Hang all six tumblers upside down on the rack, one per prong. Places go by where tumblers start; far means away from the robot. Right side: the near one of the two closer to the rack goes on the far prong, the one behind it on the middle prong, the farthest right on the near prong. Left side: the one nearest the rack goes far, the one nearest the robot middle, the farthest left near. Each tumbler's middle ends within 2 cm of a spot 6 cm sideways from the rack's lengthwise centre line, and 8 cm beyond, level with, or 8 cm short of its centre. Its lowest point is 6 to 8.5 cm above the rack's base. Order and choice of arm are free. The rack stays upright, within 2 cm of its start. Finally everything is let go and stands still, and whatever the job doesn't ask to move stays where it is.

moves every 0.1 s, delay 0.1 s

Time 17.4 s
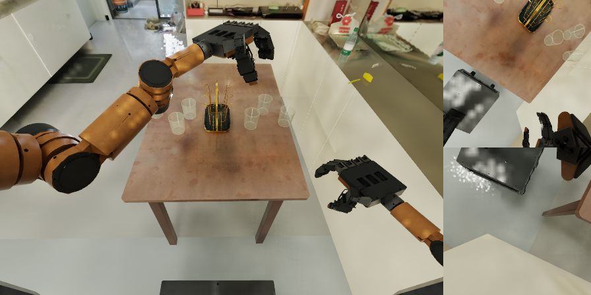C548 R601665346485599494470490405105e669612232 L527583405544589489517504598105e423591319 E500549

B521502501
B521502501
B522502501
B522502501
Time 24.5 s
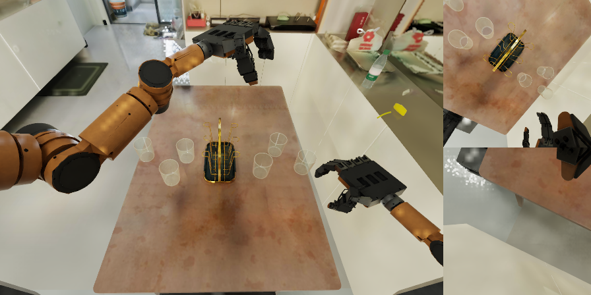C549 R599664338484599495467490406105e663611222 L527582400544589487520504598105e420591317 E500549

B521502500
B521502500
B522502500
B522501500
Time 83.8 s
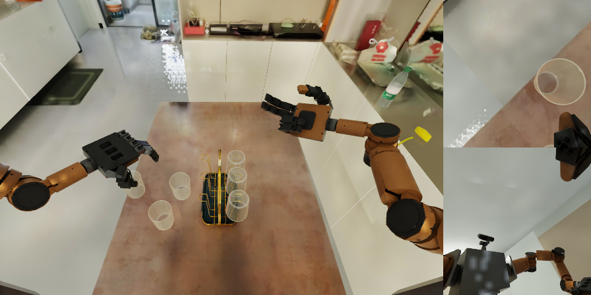C548 R558605402439423484579438497106e617622300 L419666362499600495502505600105e334574323 E500549

L469504489496494500500e490492496
L482502494498496501500e495496498
L494501498e498499499
hold
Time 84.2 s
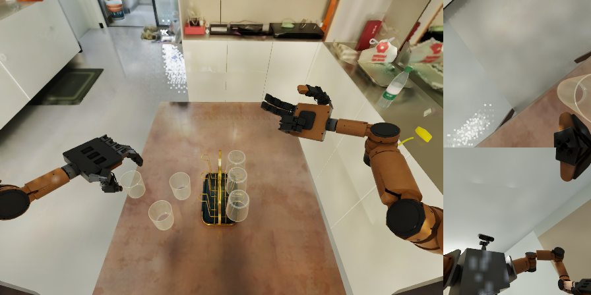C548 R558605402439423484579438497106e617622300 L408668358499599490494510599105e330570322 E500549

hold
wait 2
L500503499
L500506499
L500510500
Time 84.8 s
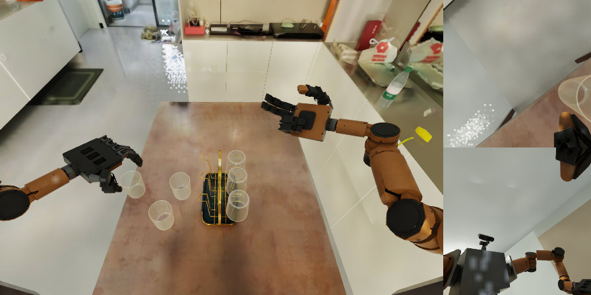C548 R558605402439423484579438497106e617622300 L407668358498599490493510599105e331571322 E500549

L500513500
L500514500
L500514500
L500510499
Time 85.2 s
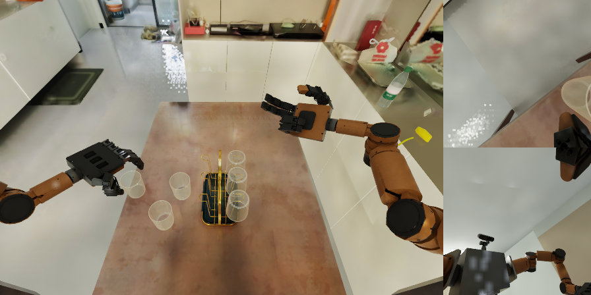C548 R558605402439423484579438497106e617622300 L407674358498599490493510599105e332575322 E500549

L500510499
L500513500
L501513500
L501512500
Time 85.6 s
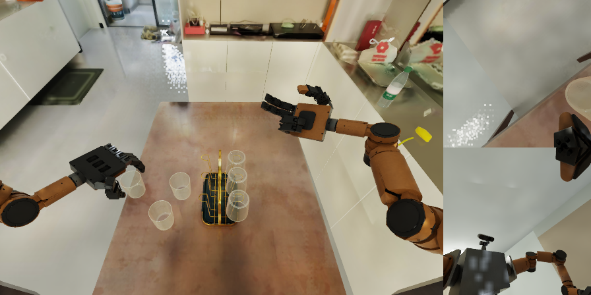C548 R558605402439423484579438497106e617622300 L407679358498599490493510599105e334579321 E500549

L500510500
L501508502500500500485
L503507504500500500485
L503506504
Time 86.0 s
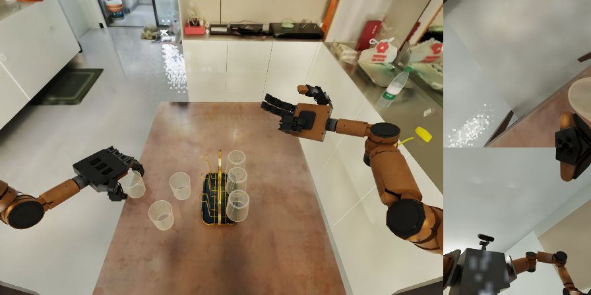C548 R558605402439423484579438497106e617622300 L408683359498599490493510599090e336582321 E500549

L502503502500500500460
L501500500500500500460
L500500500500500499484
L500500500500500500494
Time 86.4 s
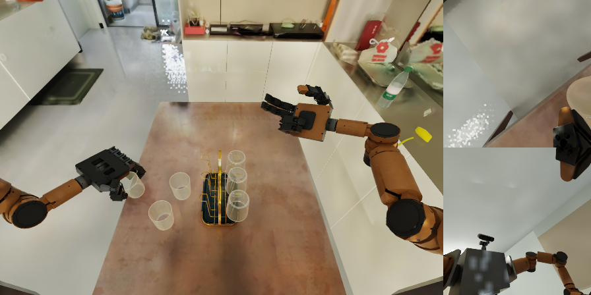C548 R558605402439423484579438497106e617622300 L408684360499599490493510599048e337583321 E500549

hold
hold
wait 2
L500494500
L500488500
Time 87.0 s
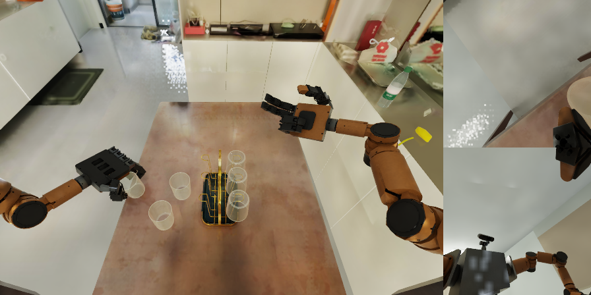C548 R558605402439423484579438497106e617622300 L408684360498599490493510599045e336582321 E500549

L499488501
L499488501
L500487500
L500489500
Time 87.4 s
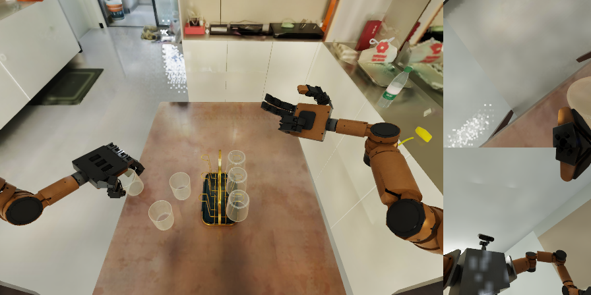C548 R558605402439423484579438497106e617622300 L408678360498599490494510599045e335579322 E500549

L500495500
hold
hold
hold
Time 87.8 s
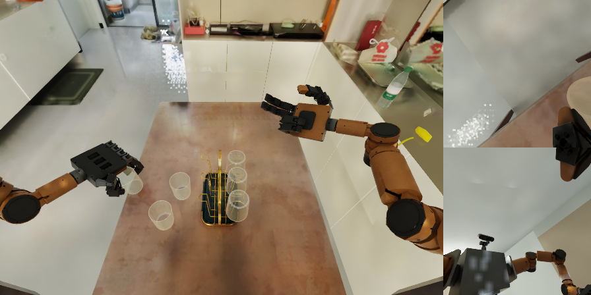C548 R558605402439423484579438497106e617622300 L408676360498599490493510599045e334577322 E500549

R497499498502500499500e499500499
R488497494505498497500e496500500
R475494487509495494500e493499502
R463490480514492491500e490498502
R454488474519490489500e487497503
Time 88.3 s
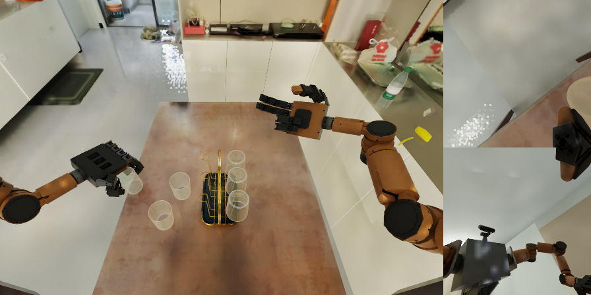C548 R550603398435430472574433494106e615621300 L408676360498599490493510599045e334577322 E500549

R448486469523489488500e485496503
R445486463525488487500e483496503
R443488458529487486500e482495503
R443489455531486485500e481494503
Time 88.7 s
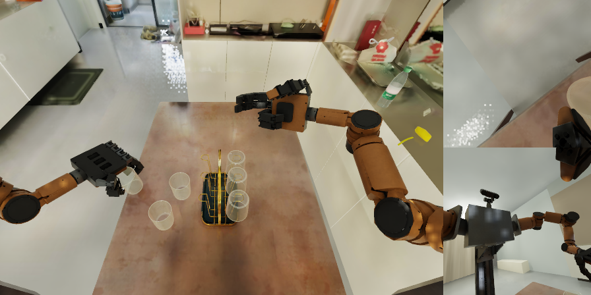C548 R527598383432461438562425478106e608620301 L408676360498599490493510599045e334577322 E500549

R445490453533486486500e481493504
R448492453535486486500e481493503
R452494455535487487500e481493503
R456494458536487489500e482493502
